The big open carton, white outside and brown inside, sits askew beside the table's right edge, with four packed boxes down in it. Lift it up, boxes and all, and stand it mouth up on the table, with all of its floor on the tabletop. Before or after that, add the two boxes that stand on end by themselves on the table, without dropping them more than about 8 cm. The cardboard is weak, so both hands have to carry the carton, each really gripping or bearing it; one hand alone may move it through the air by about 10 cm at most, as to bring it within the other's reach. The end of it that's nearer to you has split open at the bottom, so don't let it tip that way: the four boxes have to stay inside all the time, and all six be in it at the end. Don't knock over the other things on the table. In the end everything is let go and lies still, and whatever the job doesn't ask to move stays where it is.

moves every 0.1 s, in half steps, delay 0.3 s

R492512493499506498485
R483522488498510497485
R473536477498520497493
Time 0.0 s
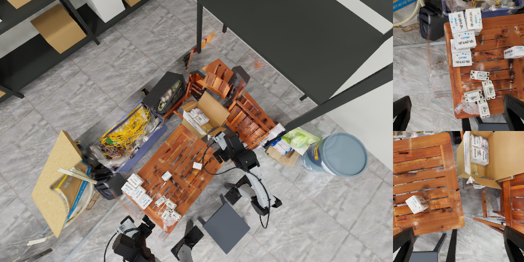C576 R536746288470590531573501568098 L433745192467588533570499572098

R469542471500528497500
R467548465503536498500
R467546465504542499500
R475536473504542499500
R478538477508544501500
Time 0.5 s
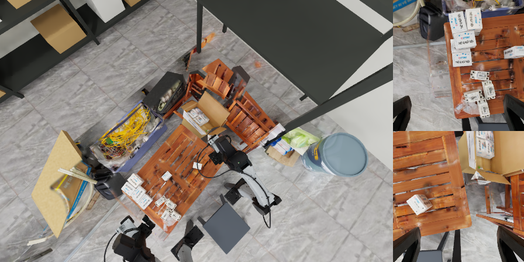C576 R530755284474592529576501565084 L433745192467588533570499572098

R472542476511546502500
R470546473511544502500
R468546477515548504500
R465552479516548505500
R467554479515546504500
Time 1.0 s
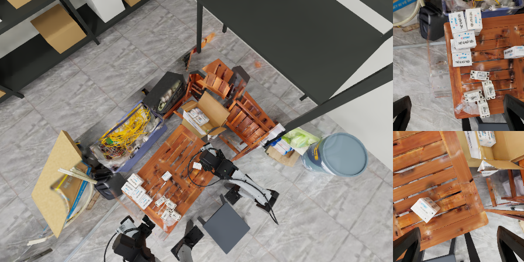C576 R522767275483593534586497551084 L433745192467588533570499572098

R469552481518546507500
R467546482520544510500
R472538486519538509500
R477530489519534509500
R481522494517530510500
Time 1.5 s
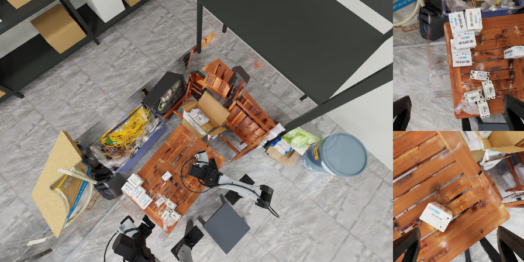C576 R513779268492590543595494531084 L433745192467588533570499572098

R482518496517524510500
R486514498514520509500
R488512497513516508500
R489508498512514506500
R489508498511512504500
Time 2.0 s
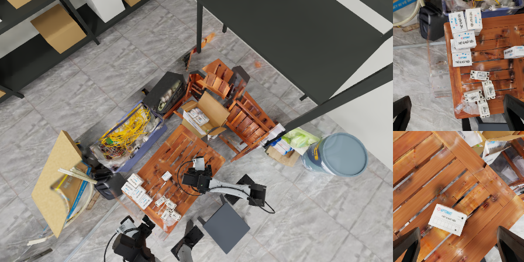C576 R509786264496586551599495516084 L433745192467588533570499572098

R489508498511512504500
R489504498509510506500
R490502500509508506500
R490502500509506506500
R493500500508504504500
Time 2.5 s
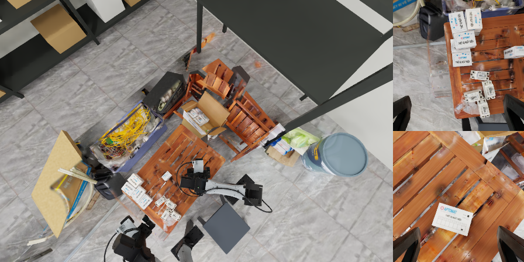C576 R507790263499584554600496509084 L433745192467588533570499572098

R496500501507504502500
R497498502507504502500
R497498502508502501500
R497498502508502501500
R497498502506502501500
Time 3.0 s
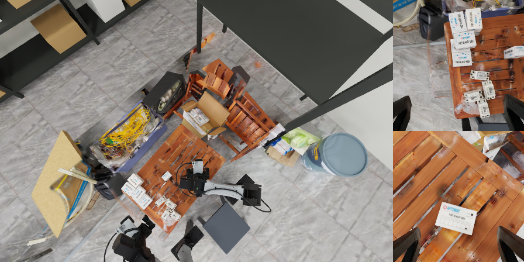C576 R506790262498583555600498506084 L433745192467588533570499572098

R498498504506502501500
R497496502506500501500
R497496502506500501500
R497496502506500501500
R497496502506500501500
R497496502506502501500
R497498502
R497498502
R497498502
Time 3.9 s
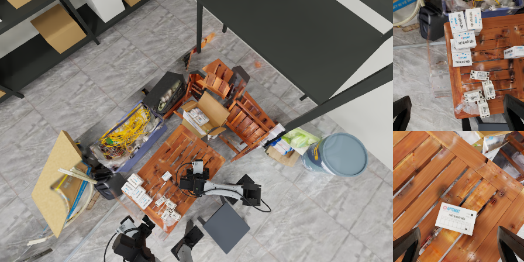C576 R506790262498583556600498506084 L433745192467588533570499572098

R498496501
R498496501
R497496502
R498498501
R498498501
R498498501
R498498501
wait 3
R497502500501506502500
R497504502500510500500
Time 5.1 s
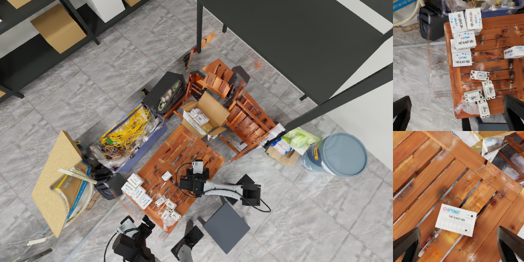C576 R506790263499582557600498505084 L433745192467588533570499572098

R495508504498520501500
R492506503500526503500
R488504507500534507500
R484504509502540509500
R487516512502532509500
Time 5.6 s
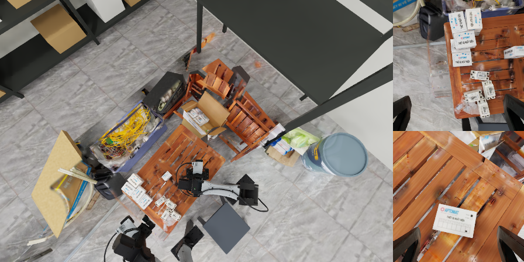C576 R506793263504582557600496499084 L433745192467588533570499572098

R488524514503524510500
R491526514502514509500
R499524516501510504500
R509526516500508500500
R512526516500506497500
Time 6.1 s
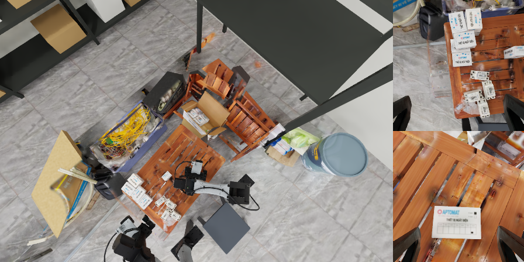C576 R505798263512581557598497483084 L433745192467588533570499572098

R511522514
R512520513
R512520513
R511518514
R511518514
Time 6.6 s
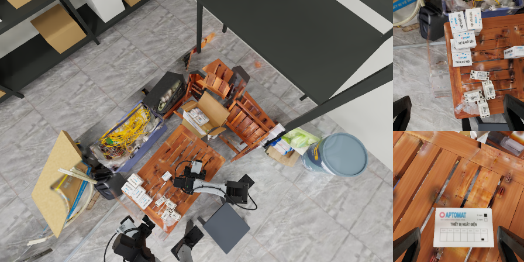C576 R504802264511581557598500481084 L433745192467588533570499572098

R510512513
R511508512
R510504510
R510504510
R510504510
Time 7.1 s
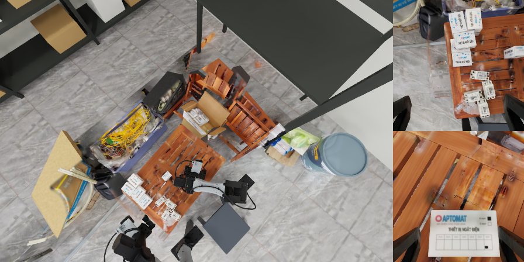C576 R504805264512581557598500480084 L433745192467588533570499572098

R510504510
R510504510
R508504511
R506502508
R504502505
R502502503
R502502503
hold
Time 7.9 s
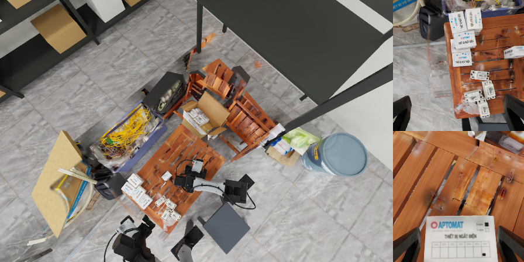C576 R505805266513581557598499478084 L433745192467588533570499572098

R502502503
hold
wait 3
R502500499500500500460
R502500499500500500460
R500500500500500500473
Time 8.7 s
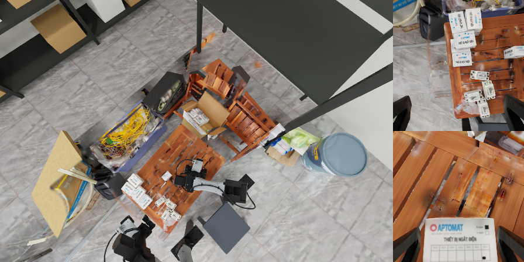C576 R505806266514581557598498479084 L433745192467588533570499572098

R500498500498500501485
R499498498498500501486
R500500500500500500486
R500498500
hold
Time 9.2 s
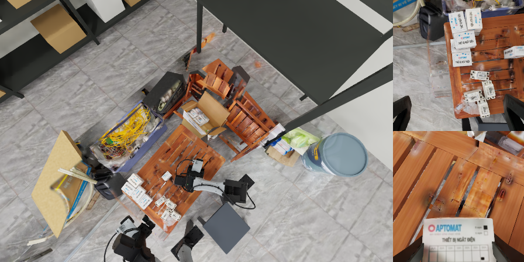C576 R506806266514581557598498479051 L433745192467588533570499572098

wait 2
R499486498
R499474498
R496452501
R490428500
R481402514497500512490
R479384525495500516490
R488410551486498518490
R493446565481492519490
R502478573475488513490
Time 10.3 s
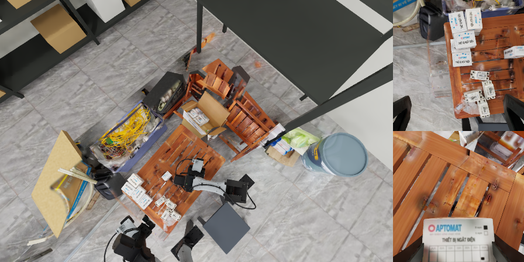C576 R508799267520581555597491479051 L433745192467588533570499572098

R497482547480486510490
R496488545480482510490
R490490554481478514490
R495494571479478515490
R494492549484480512490
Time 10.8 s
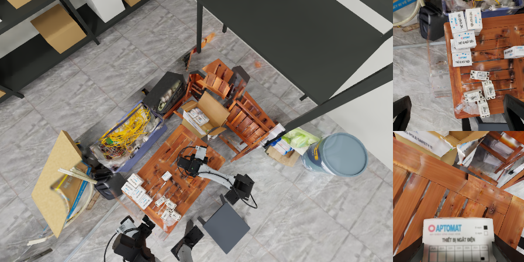C576 R511795281517588545597492478051 L433745192467588533570499572098

R484490549485476514490
R475492561485472516490
R474492579484472519490
R472488560488474517490
R462482560490470520490
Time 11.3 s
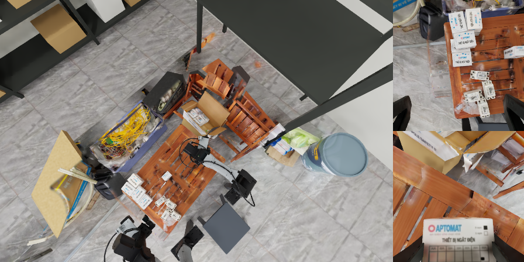C576 R514797293510593536599495486051 L433745192467588533570499572098

R457478569492468523490
R457474587492466526490
R463476565494472522490
R462478563497468522490
R464480569496464525490
